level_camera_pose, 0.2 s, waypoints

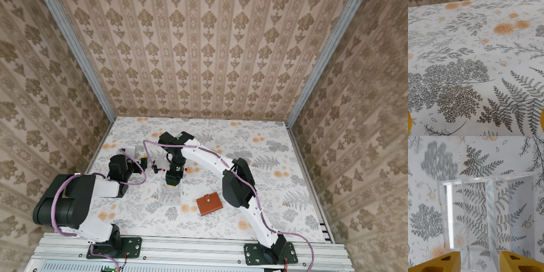R -133 733 367, -30 93 -21, 3 23 97, 28. L -345 764 510, -4 41 91, 99 11 0, 93. Camera 837, 1 76 65, 100 -1 0
R467683342470593479503523597028 L414691377496541591599511500093

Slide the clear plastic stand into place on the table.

R465686336475592469499531595028
